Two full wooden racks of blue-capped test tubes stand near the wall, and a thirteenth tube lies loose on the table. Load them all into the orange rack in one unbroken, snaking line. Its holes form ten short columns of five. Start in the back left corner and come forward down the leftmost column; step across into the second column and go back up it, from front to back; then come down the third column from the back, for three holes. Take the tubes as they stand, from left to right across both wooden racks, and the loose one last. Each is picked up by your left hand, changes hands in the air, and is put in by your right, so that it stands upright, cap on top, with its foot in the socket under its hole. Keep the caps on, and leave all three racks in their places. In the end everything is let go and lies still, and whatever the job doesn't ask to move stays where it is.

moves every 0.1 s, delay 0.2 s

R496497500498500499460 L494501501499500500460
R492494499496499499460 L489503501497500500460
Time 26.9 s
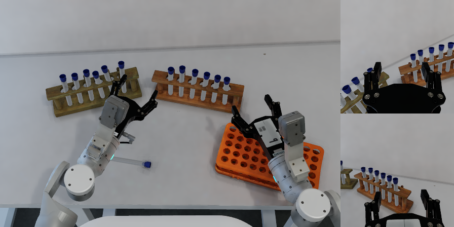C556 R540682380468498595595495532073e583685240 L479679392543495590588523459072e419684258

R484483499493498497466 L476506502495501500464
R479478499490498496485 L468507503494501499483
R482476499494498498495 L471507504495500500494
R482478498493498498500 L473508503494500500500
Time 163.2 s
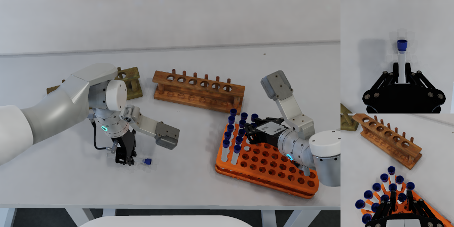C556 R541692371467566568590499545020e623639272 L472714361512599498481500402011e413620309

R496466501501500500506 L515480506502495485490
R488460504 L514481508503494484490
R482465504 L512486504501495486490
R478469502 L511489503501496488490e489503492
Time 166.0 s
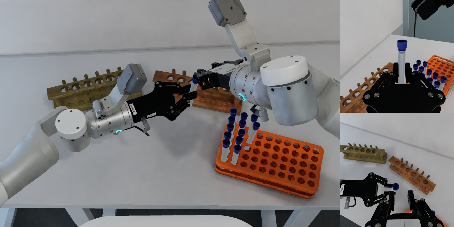C556 R514648374466565568590499545025e607628297 L511669379591503540540504409011e400647292

L505495503500498494490
L503497503500499496490
L504498502500499497490
L504496503500498495490
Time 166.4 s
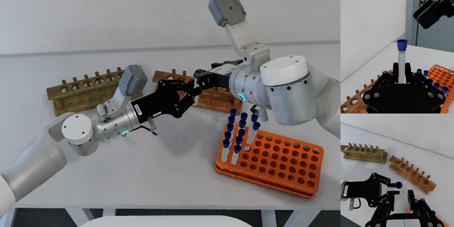C556 R514648374466565568589500545025e607627297 L513666379590496543543501410011e402650292

Re503494499 L503497502499499496490
Re503494499
hold
hold
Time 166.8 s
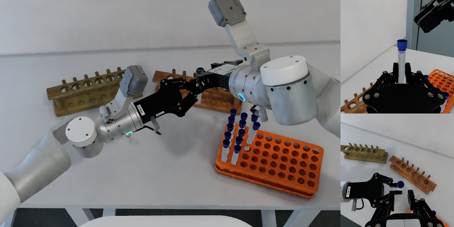C556 R514648374466565568590500545025e608626297 L514665380589492544544500410011e403651292

hold
hold
hold
hold
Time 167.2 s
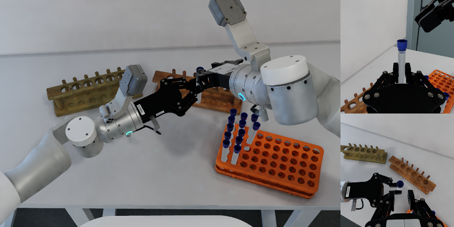C556 R514648374466565568590500545025e608626297 L514665380589492544544499410011e403651292

hold
R498504504 L501500500501500500490
R495509508 L501500500501500499490
R493514512
R492517513
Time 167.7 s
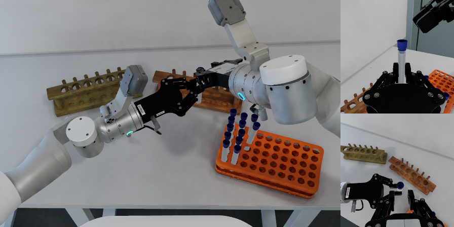C556 R514648375466564569590500545025e607626298 L514665380589491544544499410011e403651293

R494515512
R494513510
R497507505500500501475
R499504501500500501475
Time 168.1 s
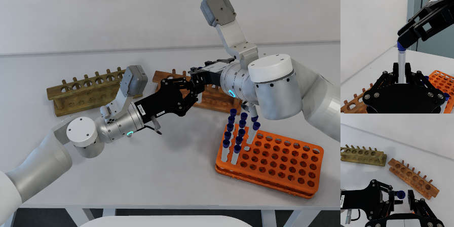C556 R511653380466564569589500545025e605628300 L514665380589491544544499410011e403651293

R500502500500500500487
R500501500500500500487
R500501500500500500487
hold
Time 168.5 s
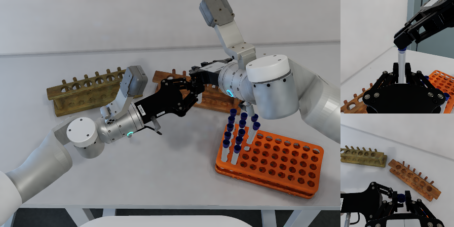C556 R510655381465564569590500545014e604629300 L514666380589491544544499410011e404651293

hold
L500499500501500500514
L500499500501500500513
L500500500500500500510
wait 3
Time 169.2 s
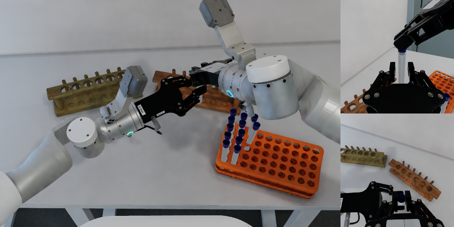C556 R510655381465564569590501545014e604629300 L514665380589490544544500410023e403651292

hold
L495501497
L490502495
R504501498 L479501490500500500540
R509502495 L470499485500500500540
R508502496 L476499490500499500536
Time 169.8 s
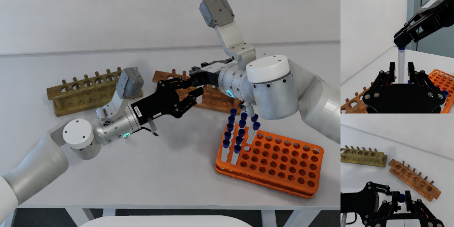C556 R511655381466564569590500545014e604629299 L511665379589490544544500410029e401651291

R513503493 L477497490500499500517
R520504490 L472493486500500500507
R524505489 L467492486
R527506487 L471492487
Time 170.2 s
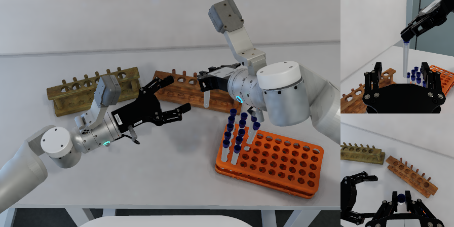C556 R516656378466564569589500545014e609629296 L501664373589490544544500410071e394648284

R530507485 L474493488
R529507486 L477494489
R518504491 L485497494
R514503493 L492498496
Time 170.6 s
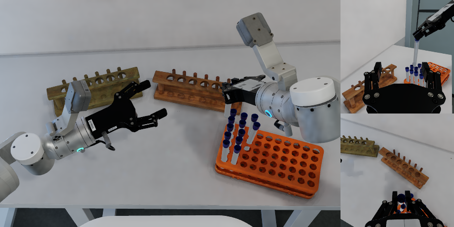C556 R527659373466564569589500545014e617629286 L490661368589490544544500410072e387643277

R514502493500500499490 L494498497
R515503493 L494498498
R511502494 L495499498
R509502495 L497499498
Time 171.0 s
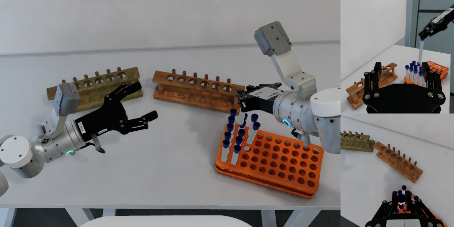C556 R534661370466565569590499544014e622628280 L486660367589491544544500410072e385642274

R508501496 L497499498
R504500497 L498499499
R504500498
R505501497
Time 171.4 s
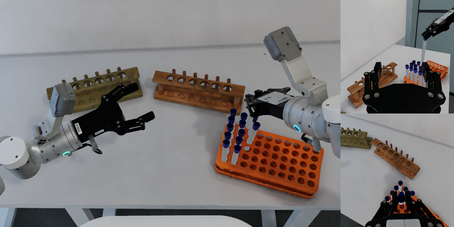C556 R537661368467565568590499544014e624627275 L485660366589491544544500410072e384641273

R507501496
R505501496
R502500498e501504496
hold
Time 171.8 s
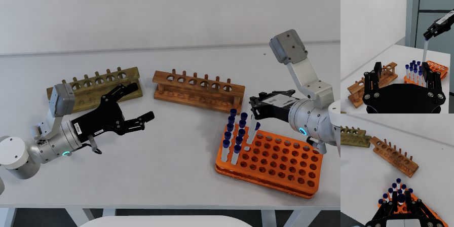C556 R539662367467565569590499544014e626627273 L485660366589490544544500410072e384641273

hold
hold
hold
hold
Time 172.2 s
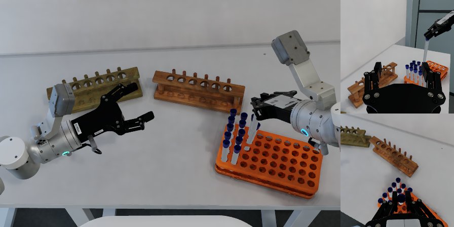C556 R540662367466565569590499544014e626628272 L485660366589490544544500410072e384641273

hold
R500506500
R500513500500500501490
R499526499
R501535499499500501490
R502533498
R502532498
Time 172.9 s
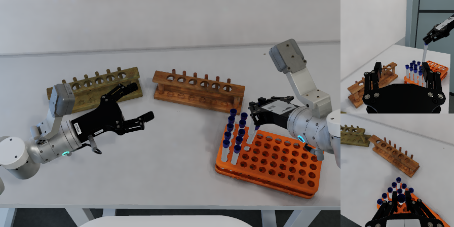C556 R539668367466563569589500545014e626629272 L485660366589490544544500410072e384641273

R502533500
R500534499
R500531498
R500527498
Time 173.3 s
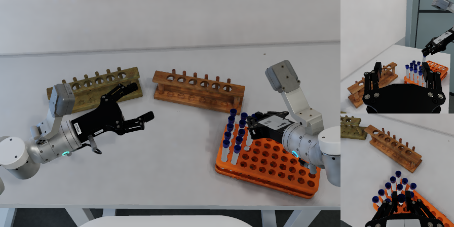C556 R540681367466563569589500545014e626632270 L485660366589490544544500410072e384641273

R501524498
R501519499
R501516499
R501509500499500501514
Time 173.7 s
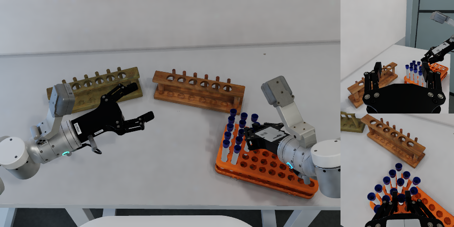C556 R539690366465564569589500545014e625635271 L485660366589490544544500410072e384641273

R501505499499500501506
R501504499e499505498
R501502500
hold
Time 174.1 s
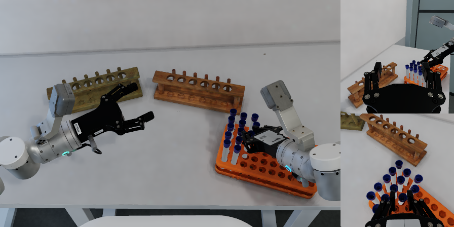C556 R539693366465564569589501545021e625636270 L485660366589490544544500410072e384641273

hold
hold
R500494500
R500488500
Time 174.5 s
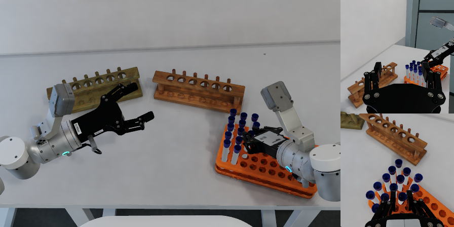C556 R540693366465564568589501545020e625637270 L485660366589490544544500410072e384641273

R504474498500500500540
R507464496500500500540
R521463490502500499540
R533468482502500499521
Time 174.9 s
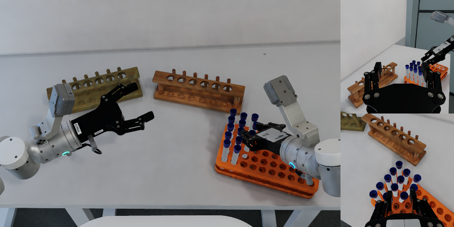C556 R540687365464565567589503545042e626634268 L485660366589490544544500410072e384641273

R531478483501500499509
R520485489
R513490491
R510491493
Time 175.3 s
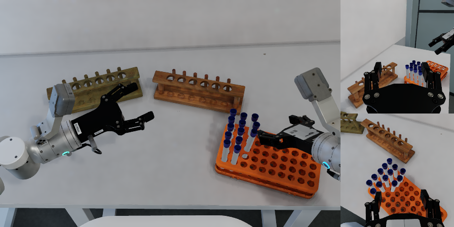C556 R551676359465564568589501545072e631624257 L485660366589490544544500410072e384641273

R508492495
R506493496
R504496497
R503496497
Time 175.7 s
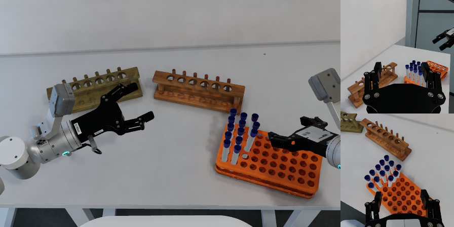C556 R555673356465564568589501545072e632620252 L485660366589490544544500410072e384641273

R504496497
R505495497
R505495497
R503496498
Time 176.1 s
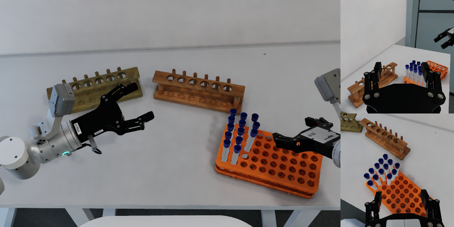C556 R557672355465564568589501545072e633618249 L485660366589490544544500410072e384641273

R500498499
R499498499
hold
hold
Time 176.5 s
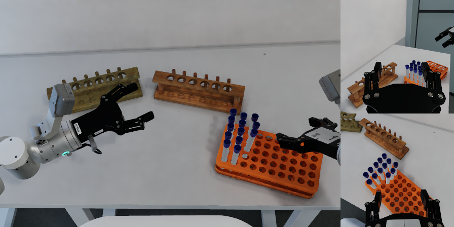C556 R558671355465564568589501545072e633617248 L485660366589490544544500410072e384641273

hold
hold
hold
hold
hold
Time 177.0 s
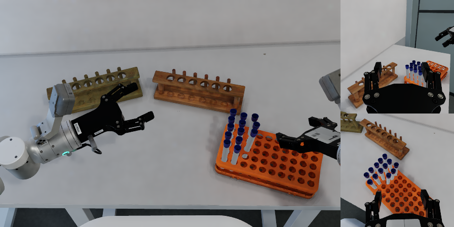C556 R558671355465564568589501545072e633617248 L485660366589490544544500410072e384641273

hold
hold
hold
hold
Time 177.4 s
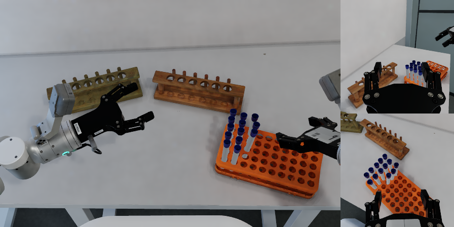C556 R558671355465564569589501545072e633617248 L485660366589490544544500410072e384641273

hold
hold
hold
hold
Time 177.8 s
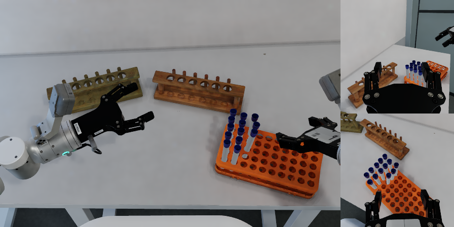C556 R558671354465564569589501545072e633617248 L485660366589490544544500410072e384641273

hold
hold
hold
hold
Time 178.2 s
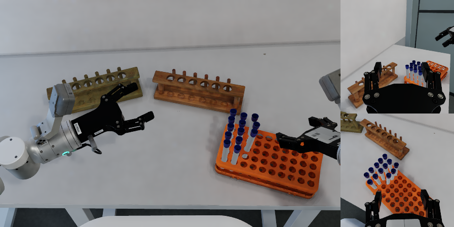C556 R558671354465564568589501545072e633617248 L485660366589490544544500410072e384641273

done
